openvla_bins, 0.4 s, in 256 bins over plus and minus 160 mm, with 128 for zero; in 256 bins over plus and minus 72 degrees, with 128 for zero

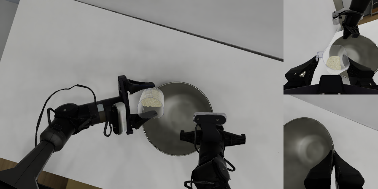R 198 77 816, 21 -46 86, 97 4 -22, 3. L 26 15 778, 95 -21 24, 10 91 40, 78. Camera 953, 0 -4 -100

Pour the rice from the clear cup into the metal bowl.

128 128 128 128 128 128 0 138 136 129 143 126 131 128
